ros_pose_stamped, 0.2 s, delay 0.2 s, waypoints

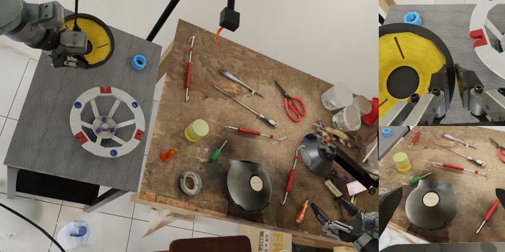R 301 -458 275, 75 29 -59, 36 -93 -1, 100. L 548 189 124, 23 -62 -75, -97 -22 -12, 10. Camera 82 235 926, 40 -37 -84, 11 -89 44
right_pose: {position: {x: 0.3009, y: -0.4581, z: 0.2752}, orientation: {x: -0.877, y: -0.161, z: -0.444, w: 0.086}}
right_gripper: {position: 0.1004}
left_pose: {position: {x: 0.5478, y: 0.1892, z: 0.1239}, orientation: {x: 0.719, y: -0.600, z: 0.305, w: 0.174}}
left_gripper: {position: 0.0099}

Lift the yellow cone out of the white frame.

left_pose: {position: {x: 0.5502, y: 0.1936, z: 0.0639}, orientation: {x: 0.742, y: -0.574, z: 0.285, w: 0.199}}
left_gripper: {position: 0.0066}
